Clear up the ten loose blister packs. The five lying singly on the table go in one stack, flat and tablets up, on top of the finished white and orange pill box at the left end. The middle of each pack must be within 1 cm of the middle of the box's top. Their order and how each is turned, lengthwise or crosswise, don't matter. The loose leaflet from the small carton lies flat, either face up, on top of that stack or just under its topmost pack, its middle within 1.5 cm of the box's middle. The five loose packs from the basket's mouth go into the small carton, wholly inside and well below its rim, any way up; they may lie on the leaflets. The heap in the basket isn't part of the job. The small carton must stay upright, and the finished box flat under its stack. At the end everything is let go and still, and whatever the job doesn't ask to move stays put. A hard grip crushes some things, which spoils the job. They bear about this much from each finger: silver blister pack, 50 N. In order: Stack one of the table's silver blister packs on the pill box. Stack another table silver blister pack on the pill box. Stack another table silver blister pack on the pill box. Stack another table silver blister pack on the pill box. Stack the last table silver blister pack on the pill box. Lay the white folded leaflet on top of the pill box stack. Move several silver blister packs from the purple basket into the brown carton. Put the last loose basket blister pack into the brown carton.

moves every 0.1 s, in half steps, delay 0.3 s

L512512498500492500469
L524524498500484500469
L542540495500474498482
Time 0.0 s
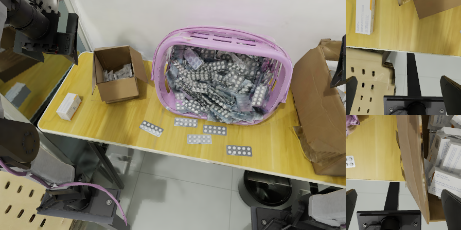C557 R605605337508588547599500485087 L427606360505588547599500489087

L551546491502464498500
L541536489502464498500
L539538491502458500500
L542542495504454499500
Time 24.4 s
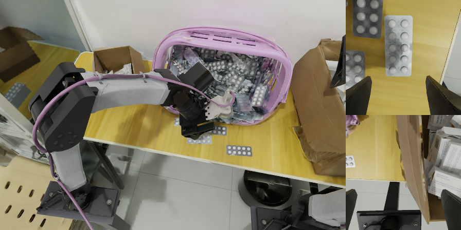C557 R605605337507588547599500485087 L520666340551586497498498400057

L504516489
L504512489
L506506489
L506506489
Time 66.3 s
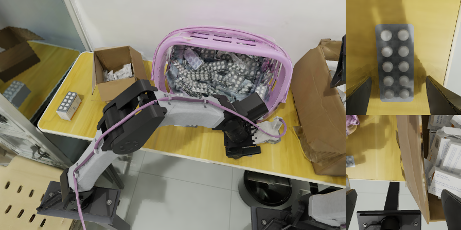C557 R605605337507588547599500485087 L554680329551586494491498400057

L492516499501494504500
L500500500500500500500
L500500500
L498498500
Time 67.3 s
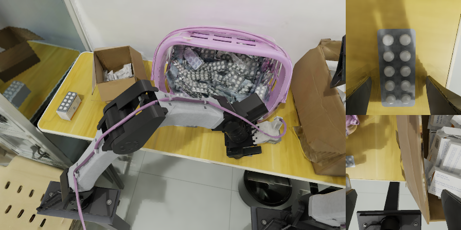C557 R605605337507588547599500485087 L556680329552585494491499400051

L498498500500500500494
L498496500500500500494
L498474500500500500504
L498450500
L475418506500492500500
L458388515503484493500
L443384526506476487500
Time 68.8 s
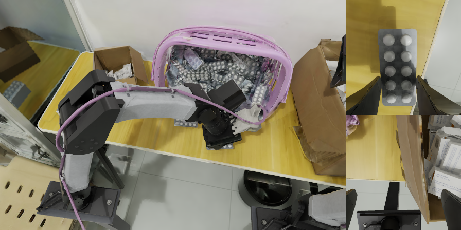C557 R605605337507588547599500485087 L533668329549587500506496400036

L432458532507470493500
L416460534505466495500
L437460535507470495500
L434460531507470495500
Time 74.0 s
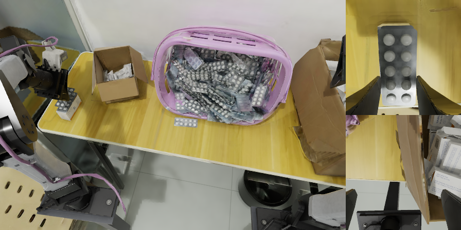C557 R605605337507588547599500485087 L403661371514585550597498476036

L492502499
L492498499
L490496502
L492496501
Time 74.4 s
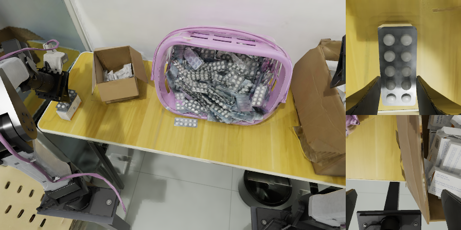C557 R605605337507588547599500485087 L403663371514585550597498476036

L490496502
L490496502
L490496502
L492496501
L492496501
L492496501
L494498501
L494498501
L494498501
L494498499
L494498499
L494498499
L496498499
L496498499
L496498501
L496496501
L496496501
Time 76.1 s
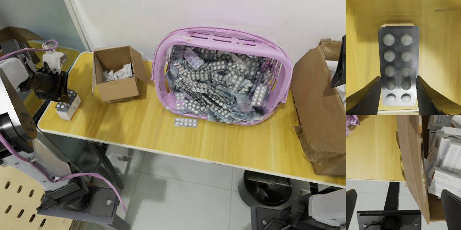C557 R605605337507588547599500485087 L402663371514585550597498476036

L496496501
L496496501
L496496501
L498496500
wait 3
L500496502502500500521
L500498502502500500521
L500498500500500500514
hold
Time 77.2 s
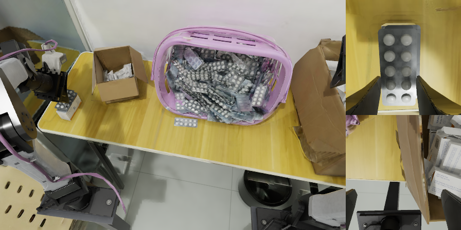C557 R605605337507588547599500485087 L402663371514585551597498476039

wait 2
L505462505504500501500
L512428512509500505500
L526402510511500506500
L534388511515500508500
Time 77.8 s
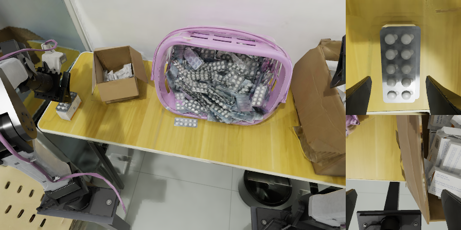C557 R605605337507588547599500485087 L402663370514585550597497476057

L556420495511506502500
L568456483506510499500
L579480475501514496500
L568494472497512494500
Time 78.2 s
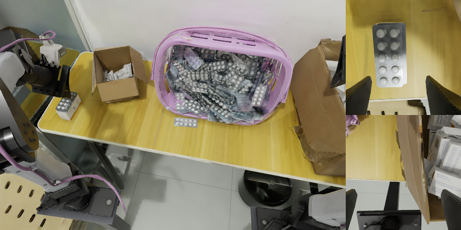C557 R605605337507588547599500485087 L408651369515583553596500474057

L572502472497516492500
L579506473501522492500
L594508470503528491500
L568500481503520493500
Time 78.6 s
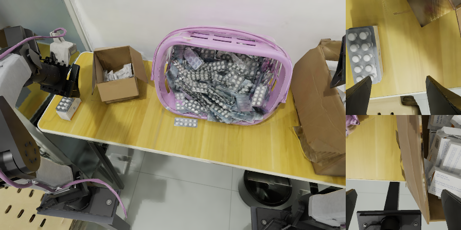C557 R605605337507588547599500485087 L418649366520583552594499465057

L568498485505522493500
L574502484505524493500
L591504477507530491500
L596504478507532491500
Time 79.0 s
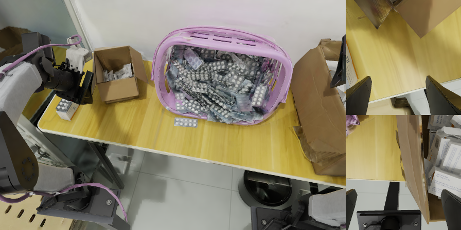C557 R605605337507588547599500485087 L429650363529582549589496454057

L596502480507532491500
L594504480505530491500
L594504480505530491500
L594504480505530491500
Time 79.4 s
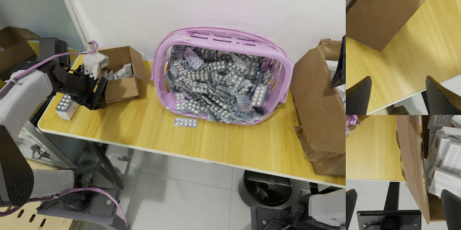C557 R605605337507588547599500485087 L443652359541579546578496438057

L594504480505530491500
L594506480502528489500
L594508482500528490500
L592512483499528492500
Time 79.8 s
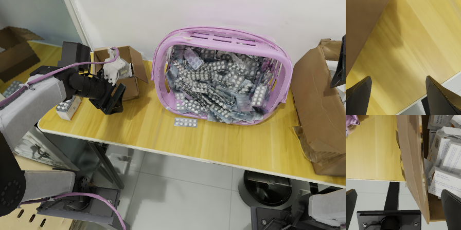C557 R605605337507588547599500485087 L458653357551576540565496424057

L592516483497530492500
L593514485499530492500
L593512489499530492500
L596506492501530492500
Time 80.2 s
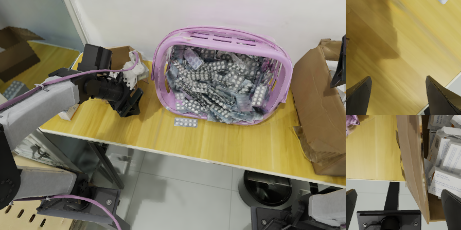C557 R605605337507588547599500485087 L473654356561573533551497414057

L597502500503530491500
L601492508507532491500
L601492510507532491500
L603492509509534490500
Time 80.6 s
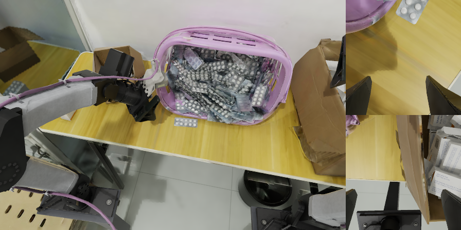C557 R605605337507588547599500485087 L487659354567571521535495407057

L599494508509534490500
L582506507507528493500
L564514506507522493500
L551520504505518495500
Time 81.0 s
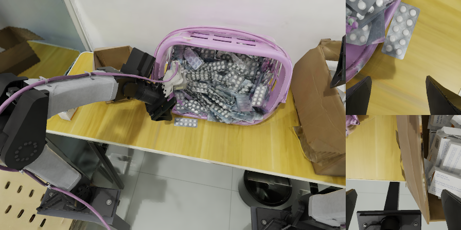C557 R605605337507588547599500485087 L501660355572569511520495402057

L541512503505514495500
L533510503505510495500
L525506504505508495500
L518510501502506498500
